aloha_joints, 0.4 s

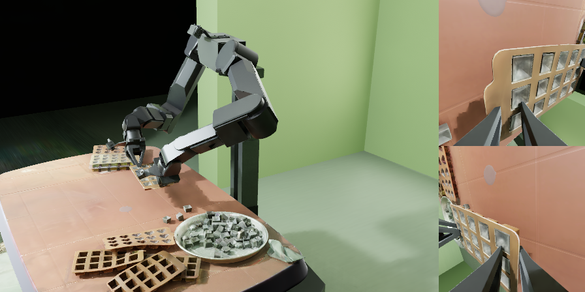R joints -29 2 52 -92 -67 -49 66, 477 119 96, -1 65 -76, 7 -76 -65, 20. L joints 30 -71 -64 102 117 11 -43, 428 295 91, 10 -60 -79, 11 -79 61, 21. Torso joints 41. Base. Camera 754 1870 810, -30 -89 -34, -95 32 0
[0.532, -1.236, -1.124, 1.778, 2.037, 0.191, -0.747, 0.21, -0.508, 0.040, 0.904, -1.613, -1.163, -0.862, 1.152, 0.20, 0.041, 0.000, 0.000, 0.000]

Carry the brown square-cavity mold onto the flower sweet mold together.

[0.539, -1.038, -1.057, 1.898, 1.992, 0.495, -0.696, 0.17, -0.490, 0.236, 0.813, -1.702, -1.229, -0.770, 1.219, 0.15, 0.041, 0.000, 0.000, 0.000]
